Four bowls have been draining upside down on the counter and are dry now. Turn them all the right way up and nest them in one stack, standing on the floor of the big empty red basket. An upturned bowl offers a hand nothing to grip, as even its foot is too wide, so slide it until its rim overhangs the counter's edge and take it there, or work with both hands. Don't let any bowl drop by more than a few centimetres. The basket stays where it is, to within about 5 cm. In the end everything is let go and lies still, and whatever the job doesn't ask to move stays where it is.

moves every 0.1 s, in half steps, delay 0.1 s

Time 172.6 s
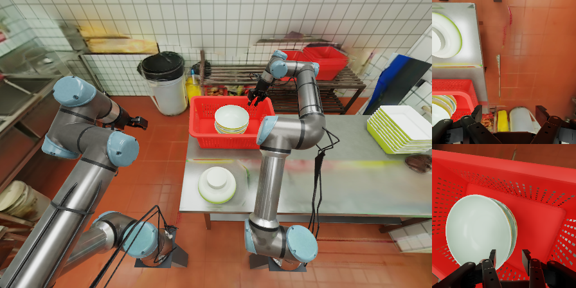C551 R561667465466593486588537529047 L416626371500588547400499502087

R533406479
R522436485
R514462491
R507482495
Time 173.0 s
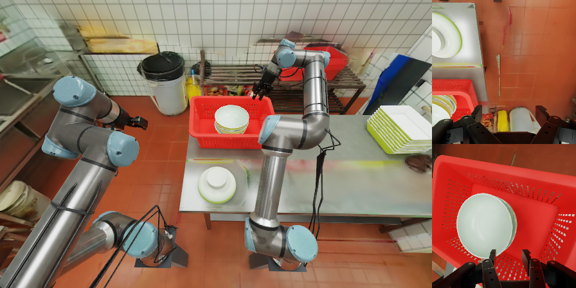C551 R564656462466593487588537529047 L416626371500588547400499502087

R504492499
hold
hold
hold
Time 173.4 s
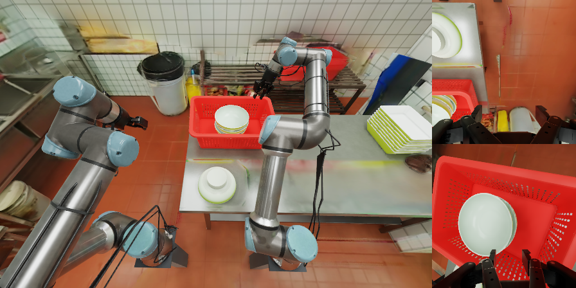C551 R564655462466593487588537529047 L416626371500588547400499502087

hold
R519500499500502500500
R573494496501510497500
R656488489504520494500
R754480472507534489500
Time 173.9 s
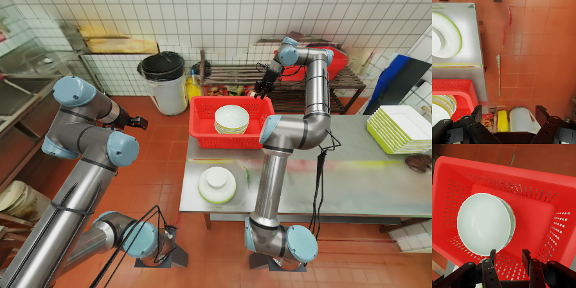C551 R569655462466593487589536527047 L416626371500588547400499502087

R726478472507530489500
R795474445508542486500
R725480451505532490500
R794474413505544485500
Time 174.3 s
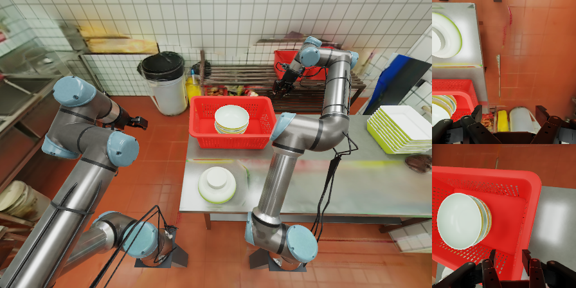C551 R601653458469595495594531514047 L416626371500588547400499502087

R727480427504534488500
R799476379505546483500
R731480398504536488500
R794478343505550483500
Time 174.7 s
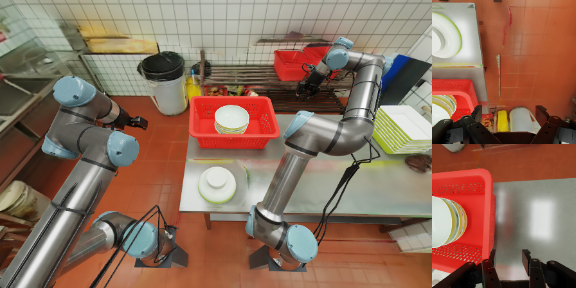C551 R632650447474597501597526499047 L416626371500588547400499502087

R725482370503538486500
R774480312502550482500
R707484349501538487500
R743484293500548483500
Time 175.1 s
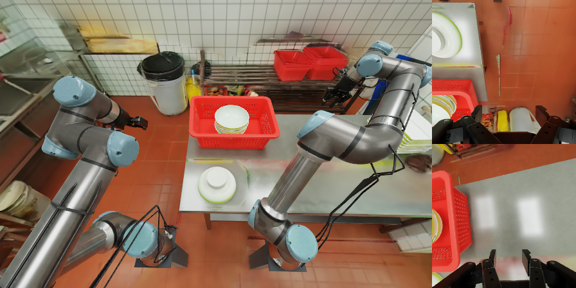C551 R663648429481598506596520482047 L416626371500588547400499502087

R680488335500538487500
R705488286498546484500
R650490334500536487500
R661490296499542485500
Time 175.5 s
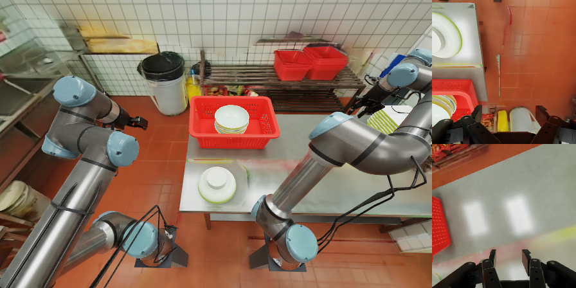C551 R688647407488599508593514465047 L416626371500588547400499502087

R653492279499544485500
R620494322498534488500
R603494328498532488500
R574496366497524492500
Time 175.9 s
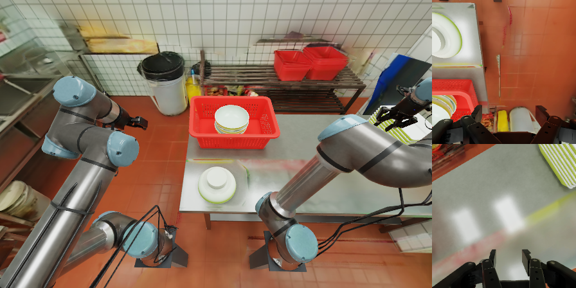C551 R704646384495599509587509451047 L416626371500588547400499502087

R549496407498518494500
R530496442499510496500
R514498469499506498500
R507498485
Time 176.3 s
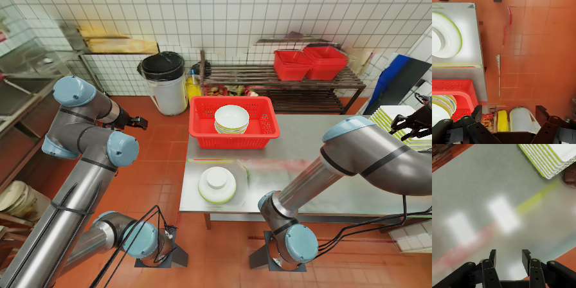C551 R710646373497600508583507445047 L416626371500588547400499502087

R502498493
R500498496
hold
hold
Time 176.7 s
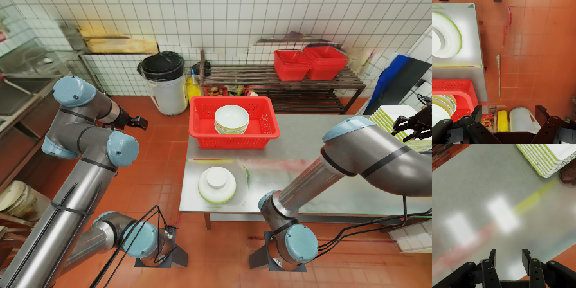C551 R711646372498600508583507444047 L416626371500588547400499502087

L514510508497500499500
L550536531492500495500
L607578559481498490500
L675630582471496485500
L657616572474496486500
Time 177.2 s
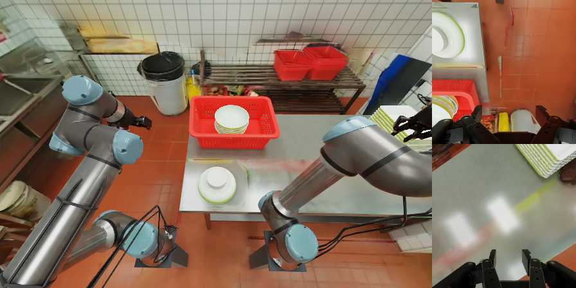C551 R711646372498600508583507444047 L423631376502590543400502502087

L707656571465494487500
L660622546473494491500
L707664536465492492500
L661630521473494495500
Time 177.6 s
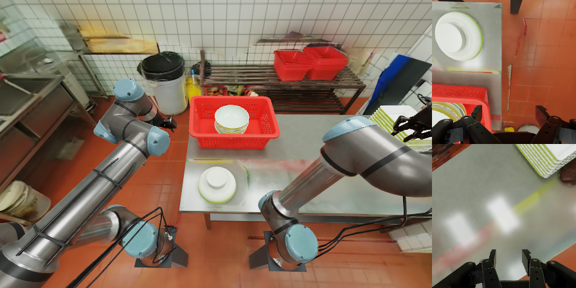C551 R711646372498600508583507444047 L445647384506595532400507499087

L708674504464490496500
L661636496474492499500
L697676474467490502500
L650636473475492503500
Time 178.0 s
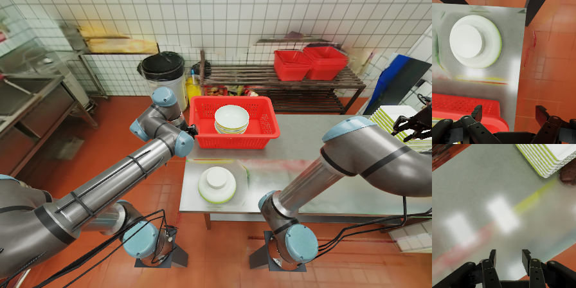C551 R711646372498600508583507444047 L467666385507598519401508494087

L674668451470490507500
L677682431469488509500
L639648438476490509500
L626642432476490511500
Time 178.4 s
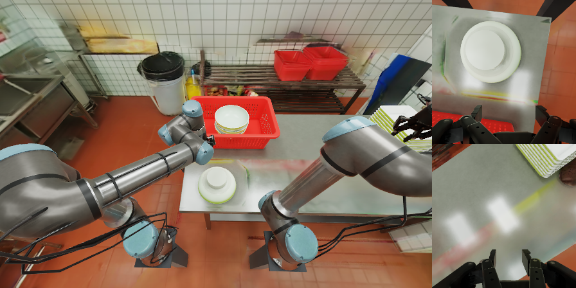C551 R711646372498600508583507444047 L488685380504600508401505489087

L594612442482492509500
L565578457488494507500
L540550470493496505500
L522528483
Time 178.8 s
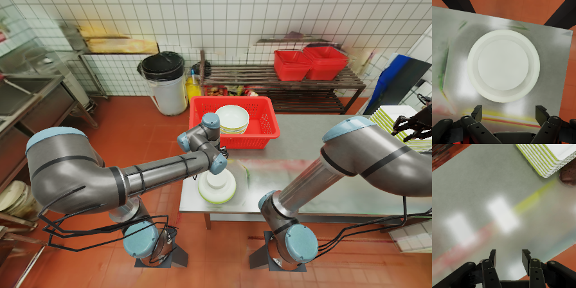C551 R711646372498600508583507444047 L498698373500600501401501486087

L510514492
L505508496
L501504497
hold
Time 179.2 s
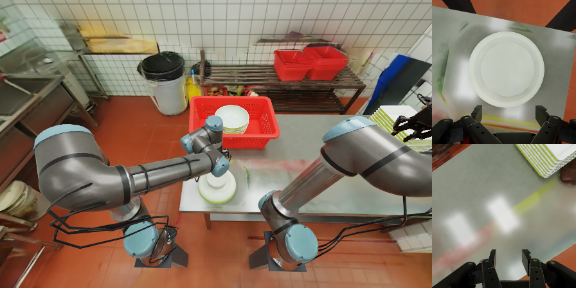C551 R711646372498600508583507444047 L500699372500600500401500485087

hold
hold
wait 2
L501510502500500500477
L501522502500502500477
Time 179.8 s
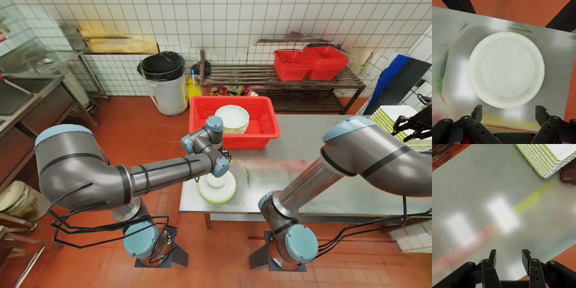C551 R711646372498600508583507444047 L500699372500600500401500485087

L501534502499502498477
L500542500
L500548500499500498494
L500550500
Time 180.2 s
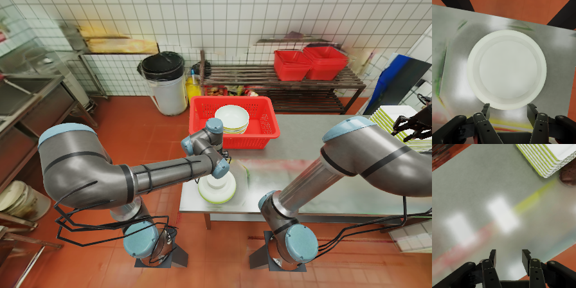C551 R711646372498600508583507444047 L500703372500600500401500486065

L500550500
L498544501
L499540492
L501538485
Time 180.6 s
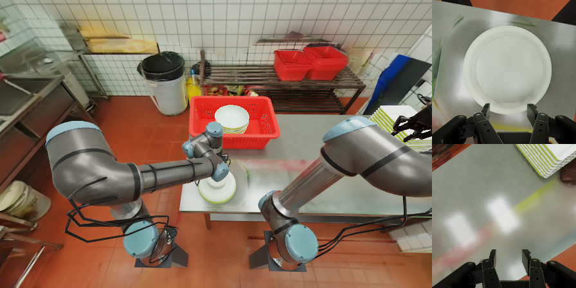C551 R711646372498600508583507444047 L500709372500600500401500486065

L501532480
L504524471
L506514464
L508508459
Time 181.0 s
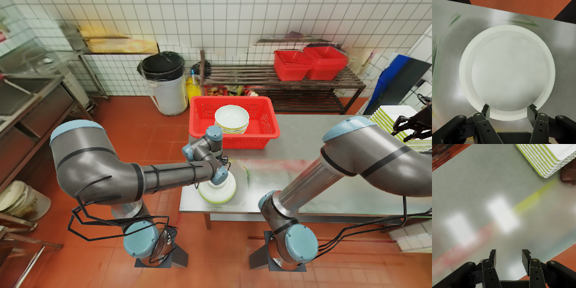C551 R711646372498600508583507444047 L500713370500600500401500486065

L509502454
L508500452
L508500452
L507498450
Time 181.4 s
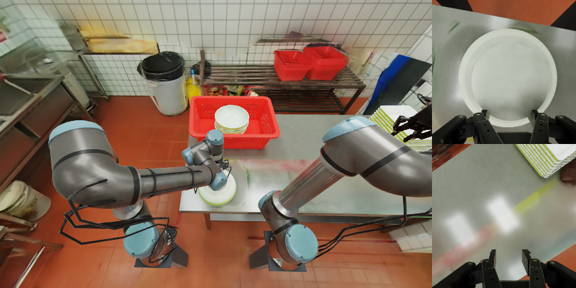C551 R711646372498600508583507444047 L501713364500600500401500486065

L507498457
L507498457
L507498455
L509498454
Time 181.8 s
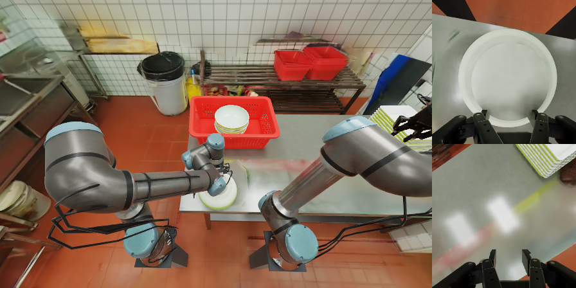C551 R711646372498600508583507444047 L501713359500600500401500486065

L508498452
L509498450
L506498459
L506498459
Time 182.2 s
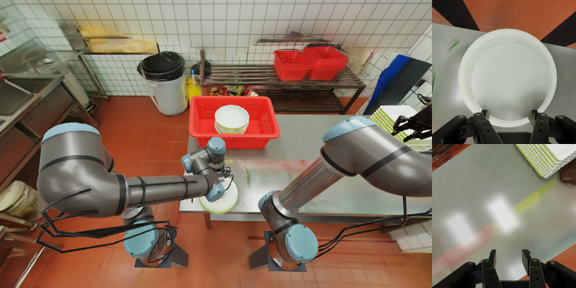C551 R711646372498600508583507444047 L502713353500600500401500486065

L506498459
L507498457
L509498454
L508498452
